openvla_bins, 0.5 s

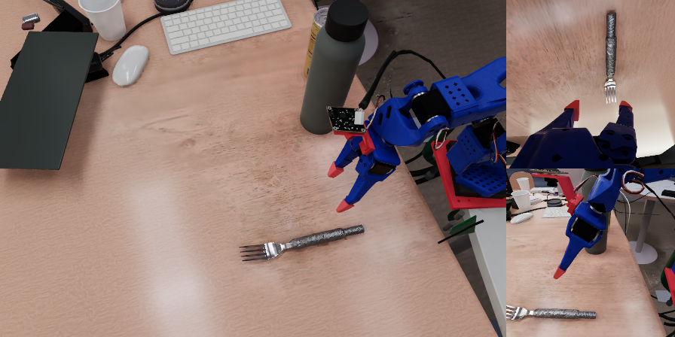R 123 17 533, -50 52 69, 13 83 -54, 44. Camera 605, 0 -45 -89

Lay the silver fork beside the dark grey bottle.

116 163 138 134 144 102 97
